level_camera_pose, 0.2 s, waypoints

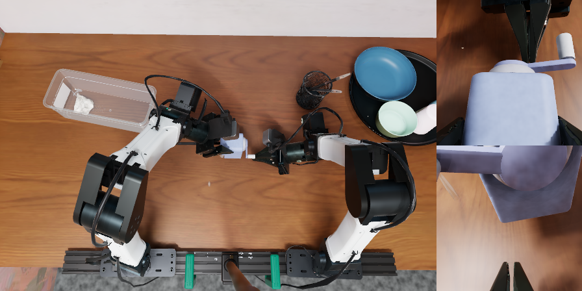R 122 854 259, -89 45 1, 12 21 97, 2. L 37 789 286, 76 65 -3, -3 -1 -100, 57. Camera 895, 1 94 33, 100 -1 0
R531713315411545501512521597002 L509697321576565497497499400057

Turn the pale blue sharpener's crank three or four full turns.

R529713313410543499510522597001 L509697321576565497497499400016
